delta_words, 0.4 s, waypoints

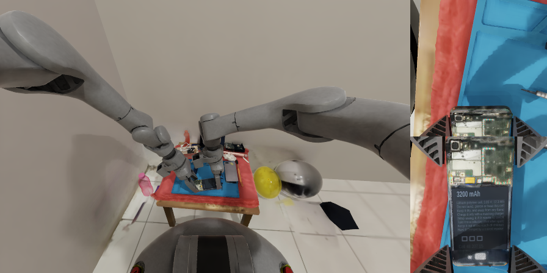R 63 614 453, 13 99 2, -14 0 99, 64. L -46 614 437, 41 91 6, -13 -1 99, 64. Base. Camera 668, 0 59 81, 100 0 0

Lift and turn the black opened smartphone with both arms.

R left 5 down 14 near 12 cw 11 close 40 L left 6 down 14 away 9 cw 11 close 41 B500500499
